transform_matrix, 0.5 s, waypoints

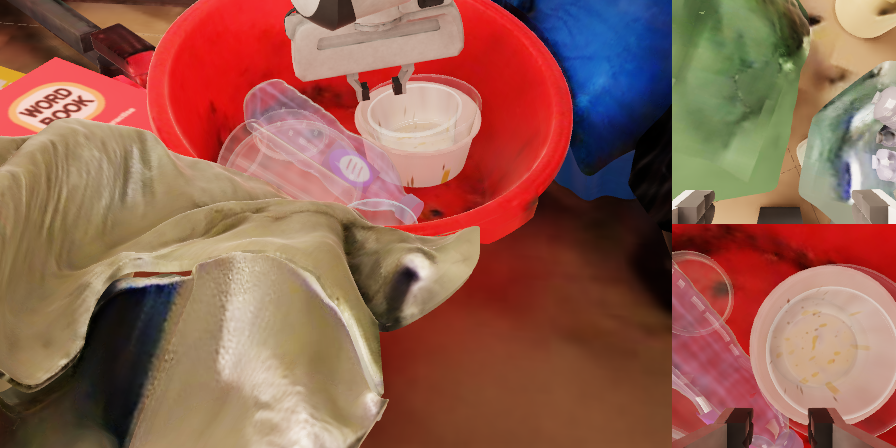R 584 -812 166, -10 -4 -99, -75 -65 10, 31. L 337 454 464, 4 -2 -100, 2 -100 3, 77. Camera 153 -4 781, 38 -63 -68, -85 -53 1
right matrix: 0.648 -0.755 -0.104 0.584 -0.761 -0.648 -0.037 -0.812 -0.039 0.103 -0.994 0.166; gripper: 0.031
left matrix: 0.999 0.020 0.042 0.337 0.021 -0.999 -0.025 0.454 0.042 0.026 -0.999 0.464; gripper: 0.077

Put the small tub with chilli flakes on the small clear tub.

right matrix: 0.740 -0.673 0.011 0.518 -0.673 -0.739 0.029 -0.760 -0.011 -0.029 -1.000 0.151
left gripper: 0.078
